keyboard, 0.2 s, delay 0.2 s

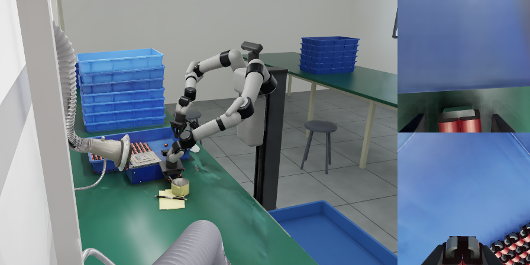R -117 686 1835, -17 98 7, -41 0 -91, 20. L -138 798 1541, -12 94 31, 94 0 35, 35. Camera 818, 0 34 94, 100 0 0

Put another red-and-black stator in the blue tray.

R> a23 f13 w48 e10 x12 L> z2
